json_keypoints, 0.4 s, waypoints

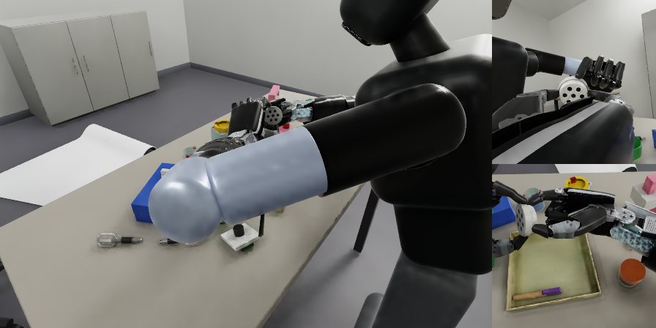R 299 29 198, -43 79 43, 85 51 -9, 38, tips 1 19 144, -8 74 134, -10 40 76, -28 43 76, -45 48 72. L 294 44 204, 2 -98 -20, 51 -16 84, 43, tips -21 10 142, -11 67 129, 0 49 79, 16 48 69, 34 54 70. Camera -32 591 496, 49 -67 -56, -81 -59 0
{"right": {"points": [350.6, -66.3, 146.3, 274.3, 14.1, 200.7, 323.9, 43.9, 195.2], "thumb": [0.9, 19.2, 144.4], "index": [-8.4, 73.9, 133.5], "middle": [-10.3, 40.2, 75.7], "ring": [-28.0, 43.4, 75.8], "little": [-45.3, 47.7, 72.2]}, "left": {"points": [291.6, 161.2, 227.5, 309.7, 38.5, 230.4, 277.6, 48.6, 177.4], "thumb": [-20.6, 9.8, 141.8], "index": [-10.6, 67.3, 128.6], "middle": [0.4, 49.0, 79.2], "ring": [16.2, 48.0, 68.9], "little": [34.3, 54.5, 69.6]}}

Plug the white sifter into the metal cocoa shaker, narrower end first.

{"right": {"points": [350.7, -66.3, 146.4, 266.1, 9.1, 201.6, 332.2, 48.9, 194.3], "thumb": [1.0, 11.8, 145.7], "index": [-8.6, 77.3, 134.3], "ring": [-27.9, 43.4, 75.8]}, "left": {"points": [291.6, 161.2, 227.5, 298.8, 42.0, 212.3, 288.6, 45.2, 195.4]}}
